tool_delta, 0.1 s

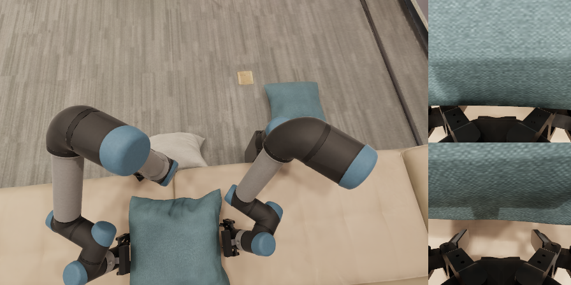R 39 1082 -96, -47 88 2, -12 -9 99, 85. L -337 1048 -147, 31 94 12, 12 8 -99, 85. Camera 1534, 0 95 30, 100 0 0

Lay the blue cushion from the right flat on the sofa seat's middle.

R521504505503499498501 L484507503501504496501
